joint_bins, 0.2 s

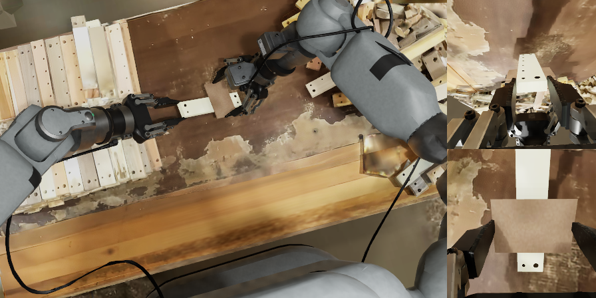R joints -37 60 -9 67 -9 0 -69, 424 -70 59, -6 62 -78, 99 10 0, 75. L joints 17 -46 57 -80 145 0 -32, 413 19 96, 8 -78 -62, 99 10 0, 30. Camera 136 4 1257, 15 -4 -99, -26 -96 0

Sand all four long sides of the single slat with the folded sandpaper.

129 129 127 118 125 136 131 88 128 128 128 128 128 128 128 0
